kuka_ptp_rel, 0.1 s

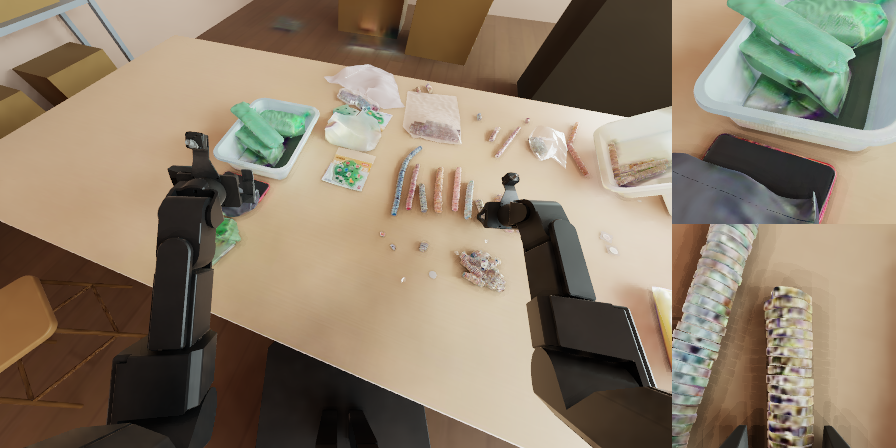R joints -9 22 -11 -77 -20 11 62, 559 -411 14, 50 -3 -87, -7 -100 -1, 29. L joints 1 -10 2 114 3 1 -51, 561 265 196, 91 8 -41, 4 -99 -12, 99. Torso joints 60. Base. Camera 218 25 562, 50 0 -86, -1 -100 0

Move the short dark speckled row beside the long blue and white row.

R: PTP_REL {A1 -0.14, A2 -0.03, A3 0.05, A4 0.14, A5 0.03, A6 0.00, A7 -0.07}
R: GRIP(28.4)
